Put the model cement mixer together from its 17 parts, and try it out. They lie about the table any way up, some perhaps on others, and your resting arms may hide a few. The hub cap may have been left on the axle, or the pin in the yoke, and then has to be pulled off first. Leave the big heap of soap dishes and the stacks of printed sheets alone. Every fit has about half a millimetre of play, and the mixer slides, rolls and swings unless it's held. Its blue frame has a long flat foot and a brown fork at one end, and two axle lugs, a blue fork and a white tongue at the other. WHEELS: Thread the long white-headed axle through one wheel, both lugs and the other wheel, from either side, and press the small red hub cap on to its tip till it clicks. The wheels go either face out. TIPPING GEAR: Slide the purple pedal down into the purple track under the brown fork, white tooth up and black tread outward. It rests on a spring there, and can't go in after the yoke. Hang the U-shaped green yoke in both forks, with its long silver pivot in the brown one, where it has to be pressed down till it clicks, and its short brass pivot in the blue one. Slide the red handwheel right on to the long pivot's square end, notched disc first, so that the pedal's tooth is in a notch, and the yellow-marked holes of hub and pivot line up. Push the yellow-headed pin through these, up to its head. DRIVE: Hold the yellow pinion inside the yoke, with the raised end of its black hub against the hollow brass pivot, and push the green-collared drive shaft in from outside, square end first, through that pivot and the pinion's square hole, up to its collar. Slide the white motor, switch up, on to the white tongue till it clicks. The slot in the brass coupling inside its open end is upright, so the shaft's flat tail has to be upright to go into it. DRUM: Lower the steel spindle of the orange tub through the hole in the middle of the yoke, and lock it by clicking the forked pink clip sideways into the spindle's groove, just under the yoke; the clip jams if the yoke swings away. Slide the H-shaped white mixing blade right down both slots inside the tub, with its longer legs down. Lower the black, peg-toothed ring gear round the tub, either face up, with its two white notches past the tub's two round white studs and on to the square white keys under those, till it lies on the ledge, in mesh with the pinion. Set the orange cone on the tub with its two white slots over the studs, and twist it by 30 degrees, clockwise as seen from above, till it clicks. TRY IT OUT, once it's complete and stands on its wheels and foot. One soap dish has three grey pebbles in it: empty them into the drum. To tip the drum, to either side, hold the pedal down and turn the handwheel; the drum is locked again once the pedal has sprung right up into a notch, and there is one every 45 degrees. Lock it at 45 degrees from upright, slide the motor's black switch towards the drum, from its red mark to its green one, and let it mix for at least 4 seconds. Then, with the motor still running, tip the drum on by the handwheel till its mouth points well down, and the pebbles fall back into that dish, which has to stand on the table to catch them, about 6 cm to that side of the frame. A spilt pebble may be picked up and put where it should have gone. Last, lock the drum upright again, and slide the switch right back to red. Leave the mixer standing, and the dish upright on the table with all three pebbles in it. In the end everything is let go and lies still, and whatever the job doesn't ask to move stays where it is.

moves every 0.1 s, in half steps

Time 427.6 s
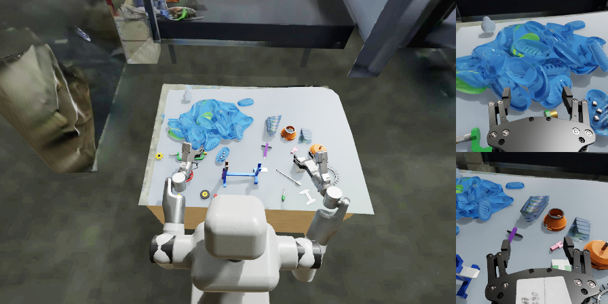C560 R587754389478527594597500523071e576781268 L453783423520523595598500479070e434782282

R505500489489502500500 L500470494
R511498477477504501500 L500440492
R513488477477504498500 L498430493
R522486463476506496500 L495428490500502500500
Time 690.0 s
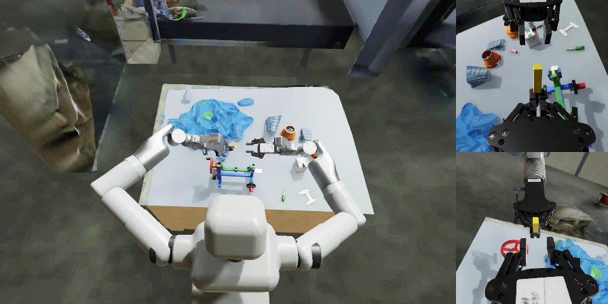C560 R519734387400503507506466594027e613736308 L502743391590544507492532406004e391704326

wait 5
R476498502
R456498503500500497500
R455498496
R465498497
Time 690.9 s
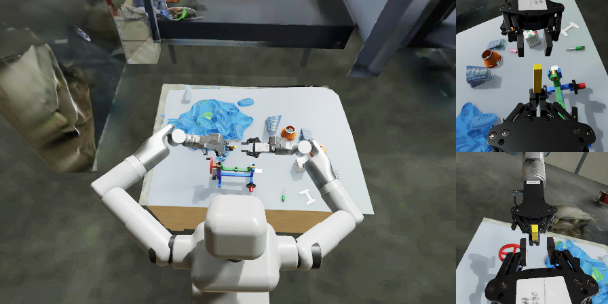C560 R513733388400504508506466594027e612737310 L502743391590544507492532406004e391704326

R469500498
R469500498
R474500498
R480500498
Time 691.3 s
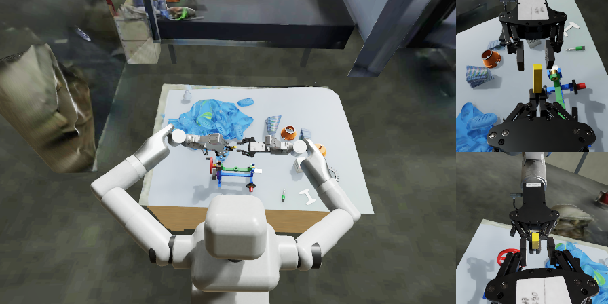C560 R509734388400504508506466594027e610738312 L502743391590544507492532406004e391704326

R483500498
R487500499
R487500499
R487500499
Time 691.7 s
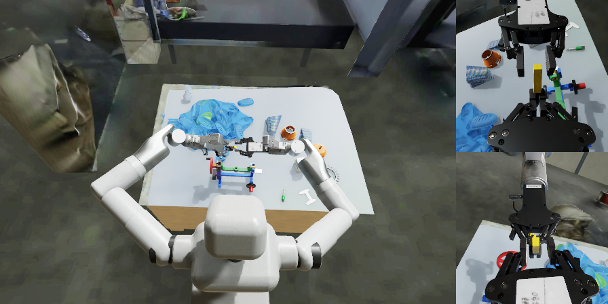C560 R506733388400504508506466594027e609738313 L502743391590544507492532406004e391704326

R489502498500500500491
R491502497500500500491
R491502497499500499487
R491502497499500499491
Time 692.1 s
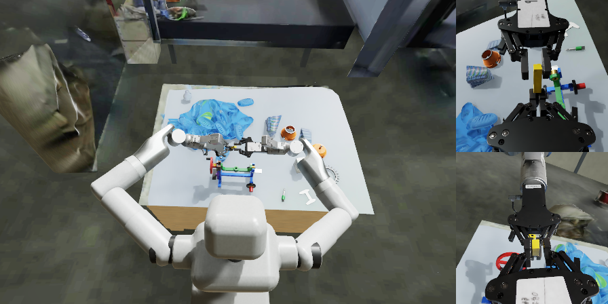C560 R505734388400504508506466594015e609738313 L502743391590544507492532406004e391704326

R494500497500498500484
R497500497500498500488
R499500499500500500493
R499500499500500500493
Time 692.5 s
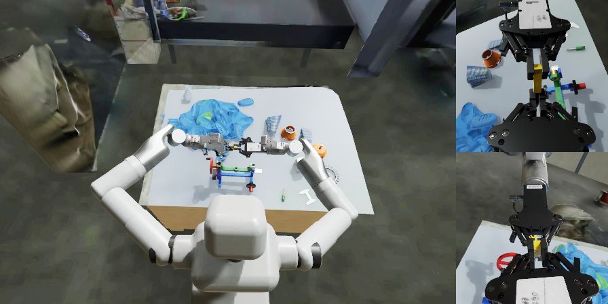C560 R505734388400504508506466594008e609738313 L502743391590544507492532406004e391704326

R499500499500500500493
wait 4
L497500500500500500514
L494498500500500500510
L494498500500500500506
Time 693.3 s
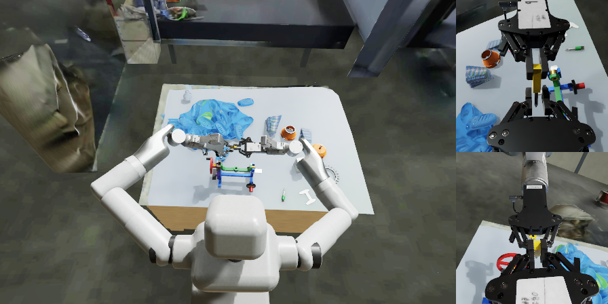C560 R505734388400504508506466594008e609738313 L501743391590544507491532406014e391704326

L496498502
L497498503
L497498503
L497498503
L497498503
L497498503
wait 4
L477488498
L455476496
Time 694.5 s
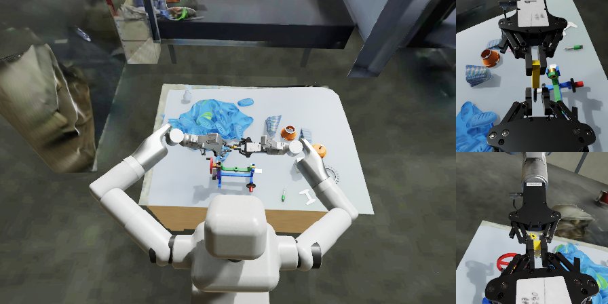C560 R505734388400504508506466594008e609738313 L498742391590544507491532406014e390704324

L436472498
L431476498
L438480499
L436494500500494500527
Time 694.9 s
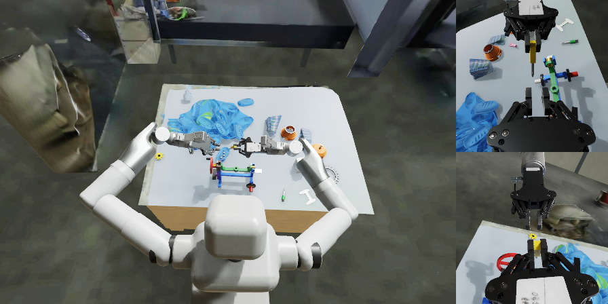C560 R505734388400504508506466594008e609738313 L485738390590544507492532406017e384704317

L432508499497488500527
L429516499494486500519
L431522498493484502500e472522451
L431524498493480502500e473524447
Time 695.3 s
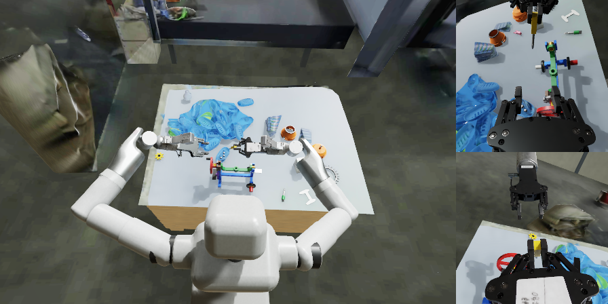C560 R505734388400504508506466594009e609738313 L471741390588545515502529404040e379706308

L429526496492478500500
L431528498492478500500
L431530498492478500500
L431532498493478502500
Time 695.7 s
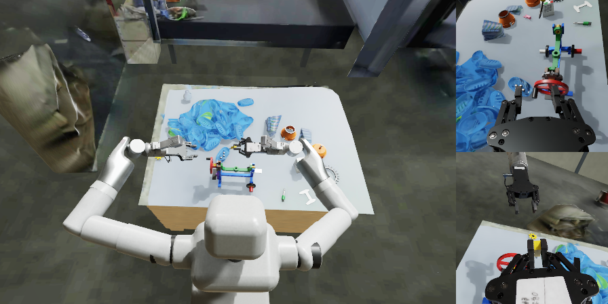C560 R505734388400504508506466594009e609738313 L457745390585546526516523404040e375709298

L429532499493478502500
L431534498490478502500
L431536498490478502500
L433534498490478502500
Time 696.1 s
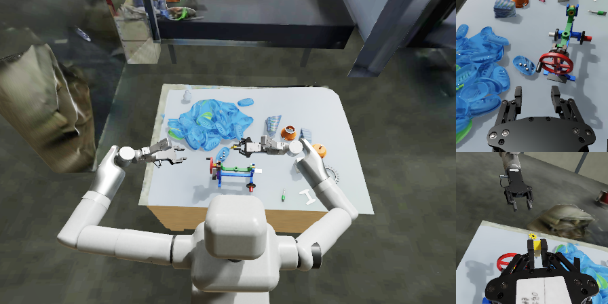C560 R505734388400504508506466594009e609738313 L443751390580549535530518406040e373710289

L439532498492478500500
L449528499493480502500
L462522497493486502500
L472516498497492500500
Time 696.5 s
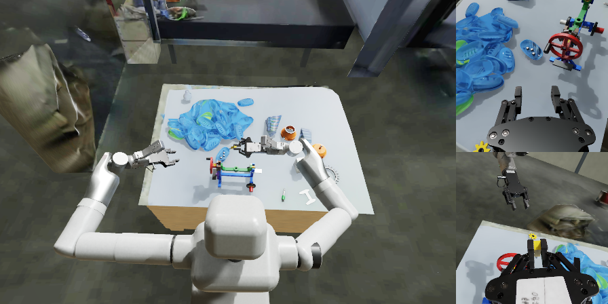C560 R505734388400504508506466594009e609738313 L434756389575551542541514410040e372711284

L474516498
L476516499
L482514499497498500500
L484512499
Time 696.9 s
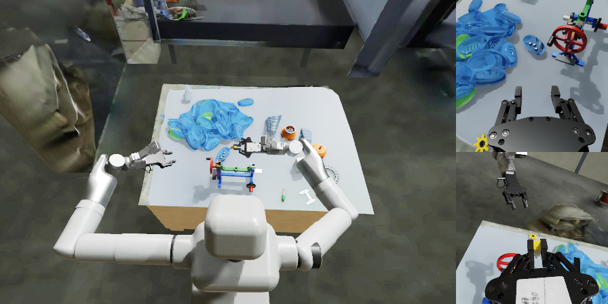C560 R505734388400504508506466594009e609738313 L430758389575550543543514411040e372711283

L486510498
L484510499499498501500
L484510499
L490508499
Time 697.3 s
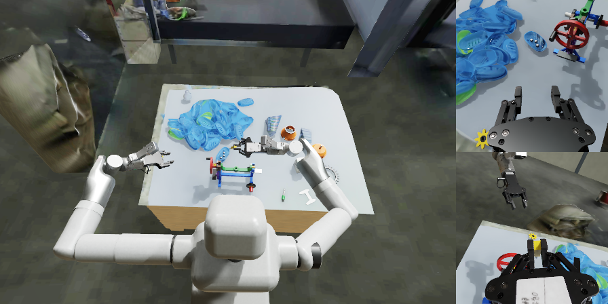C560 R505734388400504508506466594009e609738313 L427759389574551544543514411040e372711282

L496506499
L499506499
L500506497
hold
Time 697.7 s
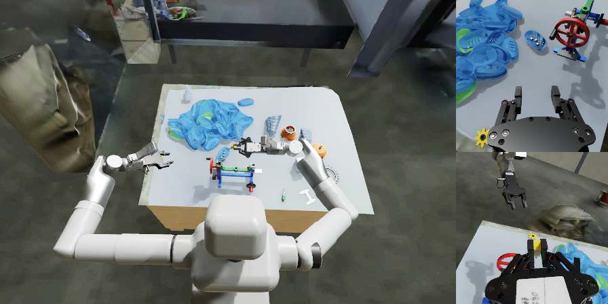C560 R505734388400504508506466594009e609738314 L427759389574551544543514411040e372711282

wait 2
R489508500491502489493
R479516502484504479493
R459522500484504476493
R445534500481504477493
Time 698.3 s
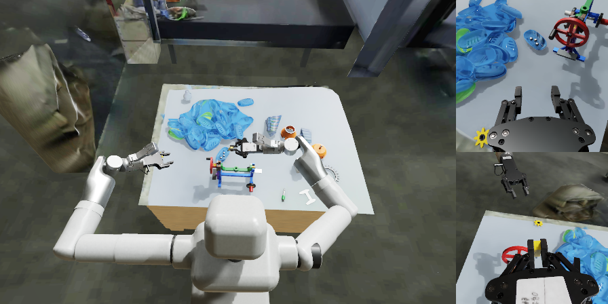C560 R499739389402519510505477597009e608736316 L427760389574551544543513411040e372711282

R439542498482502478493
R441544499485502481493
R448538500488502486493
R455540501488502486493
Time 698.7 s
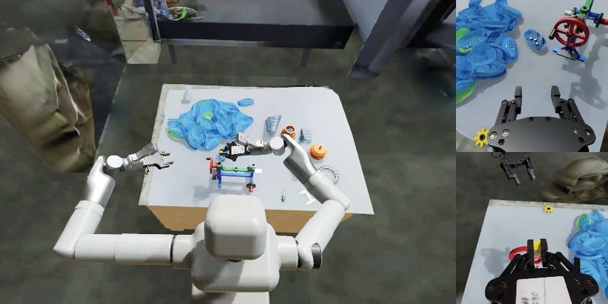C560 R488748389406533509505487599009e602735322 L427760389574551544543513411040e372711282

R462542503488502483493
R466538501490502485493
R473526502493502490493e474508516
R483524503494502492493e479510511
